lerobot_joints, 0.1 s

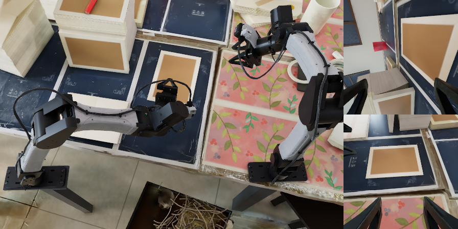R joints 4 98 81 -52 -46 -61, 367 -272 190, 21 73 -65, 96 -28 -1, 58. L joints -75 122 84 -6 -56 52, 262 -44 117, 90 -19 -40, -39 9 -92, 94. Camera -256 -29 1026, 43 -2 -90, -3 -100 1
{"right_j1.pos": 3.7, "right_j2.pos": 97.5, "right_j3.pos": 81.2, "right_j4.pos": -52.4, "right_j5.pos": -45.9, "right_j6.pos": -60.8, "right_grip.pos": 59, "left_j1.pos": -75.4, "left_j2.pos": 122.1, "left_j3.pos": 83.8, "left_j4.pos": -6.1, "left_j5.pos": -55.5, "left_j6.pos": 51.7, "left_grip.pos": 96}

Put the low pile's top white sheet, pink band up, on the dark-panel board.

{"right_j1.pos": 2.9, "right_j2.pos": 97.8, "right_j3.pos": 81.6, "right_j4.pos": -52.7, "right_j5.pos": -45.2, "right_j6.pos": -60.4, "right_grip.pos": 60, "left_j1.pos": -75.8, "left_j2.pos": 120.5, "left_j3.pos": 81.6, "left_j4.pos": -4.2, "left_j5.pos": -54.9, "left_j6.pos": 49.3, "left_grip.pos": 97}
